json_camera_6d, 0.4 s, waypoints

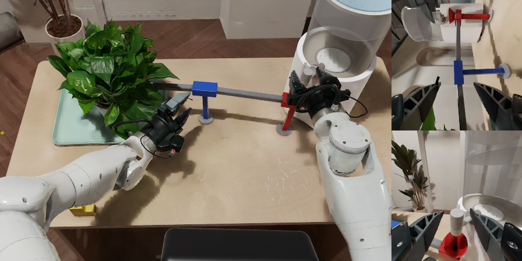R 277 -137 955, -12 -72 69, 99 -10 8, 53. L -26 -76 1041, 63 -64 43, 1 55 83, 67. Camera 965, 0 -56 -83
{"right": {"position": [0.277, -0.137, 0.955], "rotation": [-0.013, -0.690, -0.724, 0.992, -0.098, 0.076], "gripper": 0.053}, "left": {"position": [-0.026, -0.076, 1.041], "rotation": [0.773, 0.526, -0.355, 0.005, 0.555, 0.832], "gripper": 0.067}}

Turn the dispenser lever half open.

{"right": {"position": [0.281, -0.119, 0.937], "rotation": [-0.012, -0.689, -0.725, 0.992, -0.097, 0.076], "gripper": 0.055}, "left": {"position": [-0.026, -0.076, 1.041], "rotation": [0.772, 0.527, -0.355, 0.006, 0.553, 0.833], "gripper": 0.068}}
